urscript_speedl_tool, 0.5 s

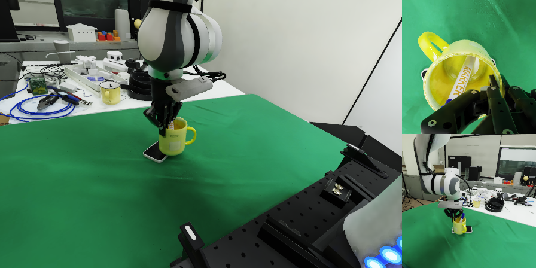R -66 343 541, 1 100 0, -61 1 -80, 9. Camera 459, 7 53 85, 99 -13 0

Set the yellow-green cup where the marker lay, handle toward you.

speedl(in_tool([0.005, -0.124, -0.001, 0.01, 0.00, 0.69]), a=5)
rq_move(255)
